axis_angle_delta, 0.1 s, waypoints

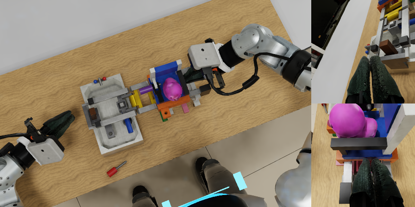R 315 -97 133, 5 75 -66, 100 -8 -2, 0. L 327 179 154, 45 -85 -27, -72 -17 -67, 0. Camera 85 78 951, 24 -10 -97, -38 -92 0

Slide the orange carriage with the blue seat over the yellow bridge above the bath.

right position: 0.0 2.5 0.2; rotation: 0.89 -0.31 0.33 0.9
left position: 0.0 0.0 0.0; rotation: 0.58 -0.58 0.57 0.4
